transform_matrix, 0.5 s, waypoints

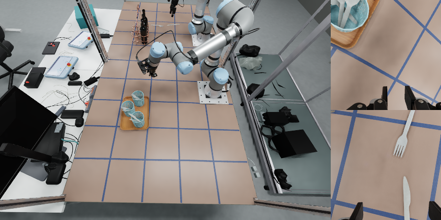R 370 -640 128, 22 13 -97, 21 -97 -9, 88. L 547 386 238, 22 -31 -93, 51 -77 38, 27. Camera 449 1137 1026, -3 -49 -87, -100 -1 4
right matrix: 0.953 0.206 0.221 0.370 0.179 -0.975 0.135 -0.640 0.244 -0.089 -0.966 0.128; gripper: 0.088
left matrix: 0.833 0.508 0.218 0.547 0.552 -0.774 -0.308 0.386 0.012 0.377 -0.926 0.238; gripper: 0.027

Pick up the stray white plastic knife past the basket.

right matrix: 0.916 0.230 0.329 0.285 0.216 -0.973 0.079 -0.677 0.339 -0.002 -0.941 0.088
left matrix: 0.839 0.498 0.219 0.547 0.544 -0.783 -0.301 0.386 0.022 0.372 -0.928 0.239
